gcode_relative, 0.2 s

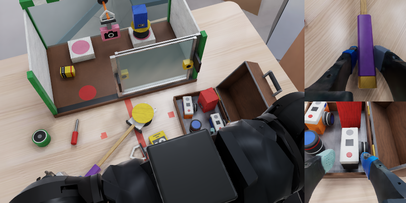R 178 -222 45, 88 -10 -47, -13 -99 -2, 39. L 170 181 24, 45 -71 -54, -84 -54 0, 20. Camera -51 66 787, 45 -16 -88, -34 -94 0

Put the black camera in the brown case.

T1 G91 G1 X-7.6 Y3.6 Z16.0 A0.5 B0.5 C0.3 S39.5
T2 G91 G1 X0.0 Y0.0 Z0.0 A0.0 B0.0 C0.0 S7.2
